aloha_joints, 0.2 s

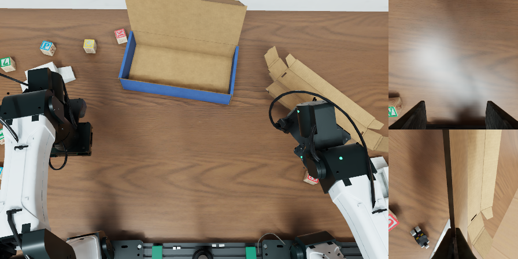R joints 12 64 52 -51 29 -43, 266 -276 193, 47 -42 -78, 57 -53 63, 2. L joints 9 83 70 -76 0 9, 240 294 163, 0 0 -100, 4 -100 0, 49. Camera 40 41 903, 32 -2 -95, 0 -100 2
[0.164, 1.448, 1.215, -1.320, 0.003, 0.153, 0.53, 0.217, 1.123, 0.899, -0.894, 0.506, -0.746, 0.03]

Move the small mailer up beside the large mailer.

[0.164, 1.448, 1.215, -1.320, 0.003, 0.153, 0.53, 0.515, 0.894, 0.788, -0.937, 0.467, -0.856, 0.00]
